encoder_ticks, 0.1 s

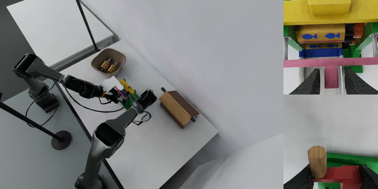R joints 16 126 -101 24 63 91, 434 -87 74, 8 38 -92, -99 -6 -11, 51. L joints -54 105 -78 38 49 -76, 343 12 130, 57 3 -82, 5 -100 0, 30. Camera 187 -437 902, 30 41 -86, 80 -60 -1
2233,3487,904,2317,2765,3081,51,1436,3244,1157,2477,2608,1183,30

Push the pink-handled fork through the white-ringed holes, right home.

2233,3487,904,2317,2765,3081,40,1446,3256,1152,2475,2597,1184,30
